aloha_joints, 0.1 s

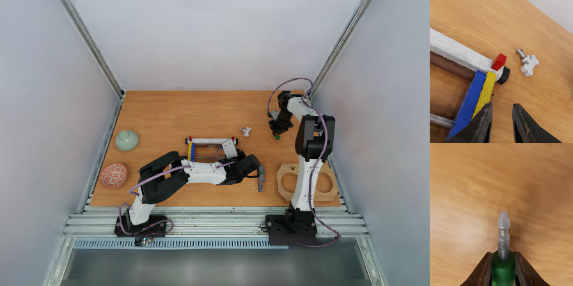R joints -1 131 105 -64 0 -20, 438 -316 26, -1 1 -100, 32 -95 -1, 17. L joints -67 120 74 -4 -50 -76, 307 -88 86, 87 -8 -49, 19 -86 47, 19. Camera -107 4 858, 51 0 -86, 0 -100 0
[-1.171, 2.089, 1.284, -0.074, -0.881, -1.323, 0.20, -0.020, 2.288, 1.827, -1.114, -0.004, -0.350, 0.19]

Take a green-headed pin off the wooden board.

[-1.171, 2.089, 1.284, -0.074, -0.881, -1.323, 0.20, -0.019, 2.303, 1.825, -1.081, 0.004, -0.376, 0.00]
